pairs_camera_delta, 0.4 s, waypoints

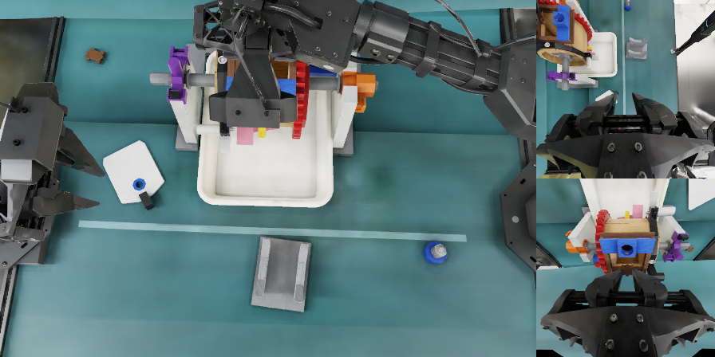R -9 -175 625, 3 -2 100, -100 -4 3, 18. L -208 10 559, 58 27 77, -4 95 -30, 32. Camera 785, -1 -30 -95

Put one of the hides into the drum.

R: position x=+0 y=+1 z=+9 rotation rx=+0.2 ry=-1.0 rz=-0.3 grip=-14 | L: position x=+0 y=+0 z=+0 grip=+1
